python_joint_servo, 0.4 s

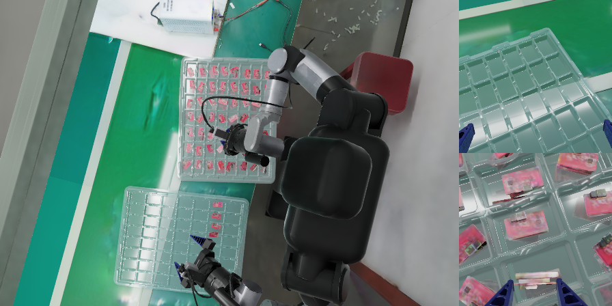R joints -46 -40 77 -123 -10 90 6, 322 -107 46, 56 -3 -83, -7 -100 0, 35. L joints 24 35 27 -143 57 59 96, 343 314 229, 79 -23 -56, -26 -96 1, 103. Camera 262 7 1360, 1 -4 -100, -97 -25 0
right.servo_j([-0.795, -0.702, 1.341, -2.139, -0.171, 1.570, 0.108])
right.gripper.move(0.035)
left.servo_j([0.425, 0.619, 0.474, -2.498, 0.987, 1.033, 1.676])
left.gripper.move(0.103)

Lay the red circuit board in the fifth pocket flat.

right.servo_j([-0.913, -0.734, 1.188, -2.022, -0.629, 1.508, -0.123])
right.gripper.move(0.028)
